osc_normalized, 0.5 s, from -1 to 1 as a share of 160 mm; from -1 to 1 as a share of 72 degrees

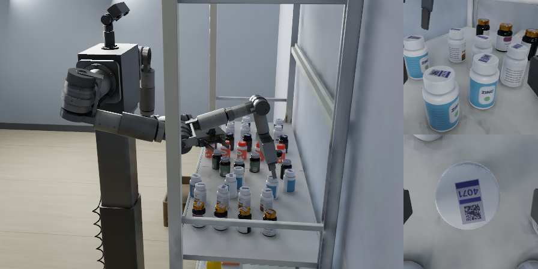R 674 -131 115, 25 3 -97, 16 -99 1, 66. L 453 -2 159, 55 -82 -13, -83 -56 1, 67. Camera 558 -1776 867, -10 93 -34, 99 10 0

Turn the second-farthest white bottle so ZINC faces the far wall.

[-0.034, -0.015, -0.002, -0.004, 0.017, 0.000, -0.66, 0.000, 0.000, 0.000, 0.000, 0.000, 0.000, -0.70]
